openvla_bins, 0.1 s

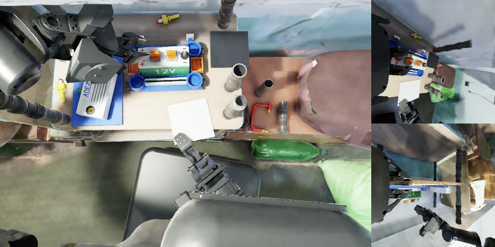R -19 48 727, -62 -77 12, 0 -16 -99, 22. L -111 -188 601, 73 -12 67, 29 94 -15, 28. Camera 730, 0 -16 -99

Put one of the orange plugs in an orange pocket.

128 128 128 128 128 128 64 128 128 128 128 128 128 68
